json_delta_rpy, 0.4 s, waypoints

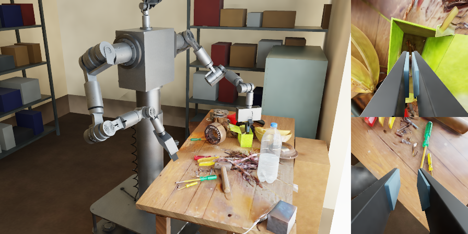R 263 -148 139, 24 33 -91, 82 -58 0, 25. L 448 468 107, 1 1 -100, -75 -66 -1, 3. Base. Camera 995 -1389 879, -47 81 -34, 86 50 0

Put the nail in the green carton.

{"right": {"position": {"x": 0.1, "y": 0.0, "z": 0.1}, "rotation": {"roll": 0.1, "pitch": 0.1, "yaw": -0.1}, "grip": 0.32}, "left": {"position": {"x": -1.7, "y": -1.4, "z": -38.7}, "rotation": {"roll": 0.0, "pitch": 0.3, "yaw": 0.0}, "grip": 0.00}}
